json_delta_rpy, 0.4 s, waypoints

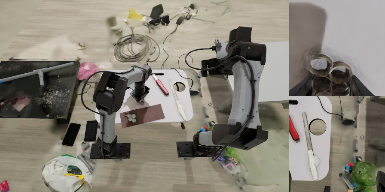R 278 -270 311, 47 0 -88, 2 -100 1, 98. L 305 70 19, -5 2 -100, 73 -68 -5, 42. Camera -158 33 848, 50 1 -86, -2 -100 -2

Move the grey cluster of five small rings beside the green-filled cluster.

{"right": {"position": {"x": -0.1, "y": 0.0, "z": 0.1}}, "left": {"position": {"x": -34.5, "y": -17.2, "z": 55.7}, "rotation": {"roll": -1.4, "pitch": -3.1, "yaw": -8.5}, "grip": 0.00}}
